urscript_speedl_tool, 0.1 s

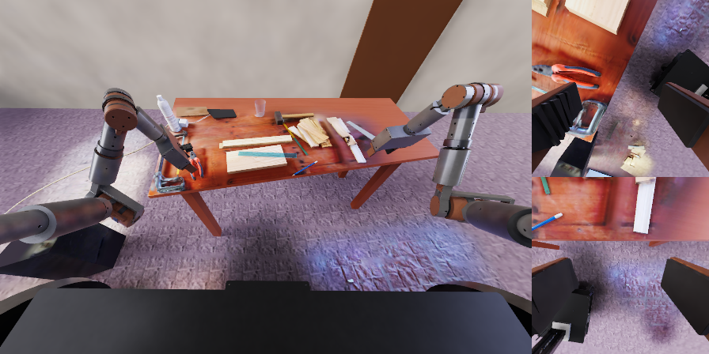R 458 493 497, -5 95 29, 99 0 17, 72. L -303 492 439, 20 97 14, 56 1 -83, 72. Base. Head 0 53. Camera 678, -1 80 60, 100 1 0

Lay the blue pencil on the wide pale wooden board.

speedl(in_tool([0.000, 0.000, 0.000, 0.00, 0.00, 0.00]), a=5) # right
rq_move(0) # right
speedl(in_tool([0.000, 0.000, 0.000, 0.00, 0.00, 0.00]), a=5) # left
rq_move(1) # left
set_base([0.048, 0.012, -0.01])
set_head([0.00, 0.00])
